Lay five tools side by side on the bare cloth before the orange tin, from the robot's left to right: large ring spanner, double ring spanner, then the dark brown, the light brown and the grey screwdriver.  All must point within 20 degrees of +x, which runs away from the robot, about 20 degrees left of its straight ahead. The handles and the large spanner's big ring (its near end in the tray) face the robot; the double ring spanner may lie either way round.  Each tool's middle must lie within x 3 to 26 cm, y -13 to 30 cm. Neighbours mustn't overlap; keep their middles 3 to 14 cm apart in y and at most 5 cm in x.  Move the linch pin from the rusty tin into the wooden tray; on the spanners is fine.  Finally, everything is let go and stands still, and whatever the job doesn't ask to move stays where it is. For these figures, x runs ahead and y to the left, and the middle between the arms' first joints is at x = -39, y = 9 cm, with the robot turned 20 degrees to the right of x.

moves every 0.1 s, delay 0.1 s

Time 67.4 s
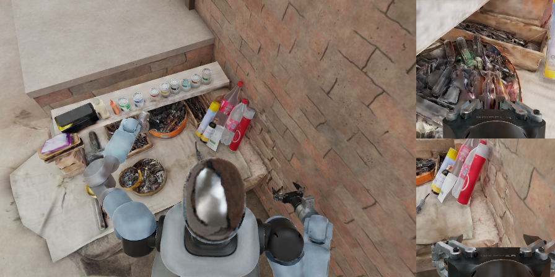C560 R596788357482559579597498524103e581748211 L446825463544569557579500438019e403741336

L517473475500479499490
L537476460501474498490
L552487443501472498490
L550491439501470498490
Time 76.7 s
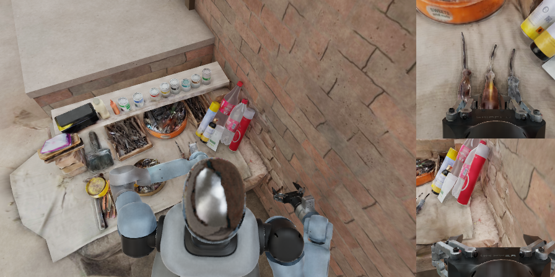C560 R596788357482559579597498524103e581748211 L487843414484587547595500532037e420753339

L498498502
L498499502
hold
hold
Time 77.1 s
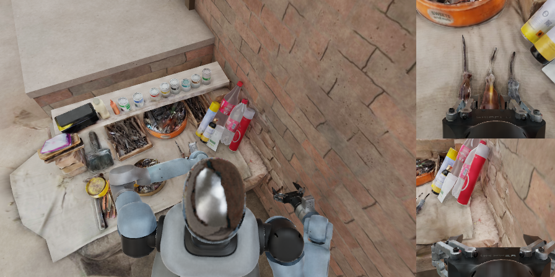C560 R596788357482559579597498524103e581748211 L486842415484586548594500533037e420753340

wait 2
L500488500500499501500
L500476500501497501500
L487463510503496501500
L470459517504495501500
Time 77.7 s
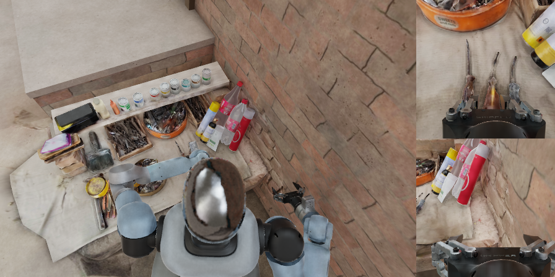C560 R596788357482559579597498524103e581748211 L485837415481586548593501536037e419751340

L451464525505493502500
L447473527505493502500
L441481528504493502494
L440485529504493502494
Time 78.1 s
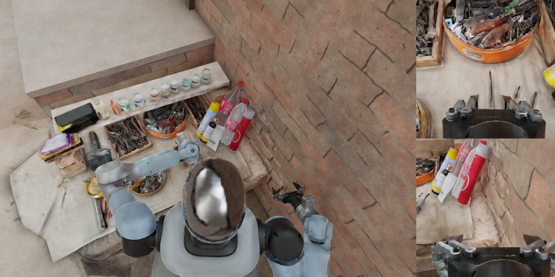C560 R596788357482559579597498524103e581748211 L466824424474582551590501544037e410745339

L436490529504492503492
L437494528504493503495
L436497528504493503495
L434498529504492503500
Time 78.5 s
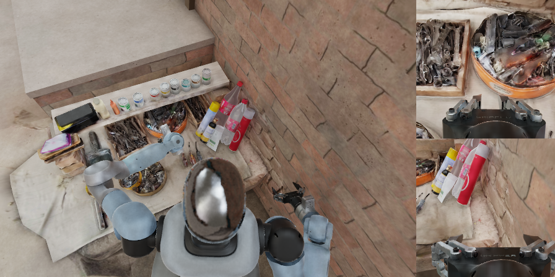C560 R596788357482559579597498524103e581748211 L438821437465578553584501554028e402740336

L435499529504492503495
L435500528504492503500e497502495
L445507525503493502500e503508497
L455517521502494501500
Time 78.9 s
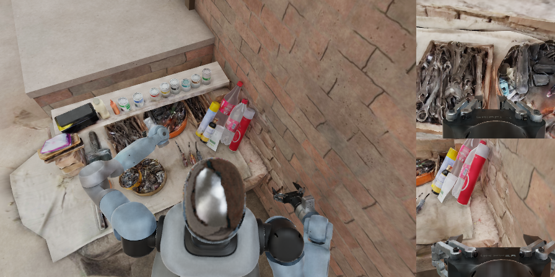C560 R596788357482559579597498524103e581748211 L416820447458573554579500561024e400739335

L473521514501496501500
L482519509501497502500
L494511504
L498506499
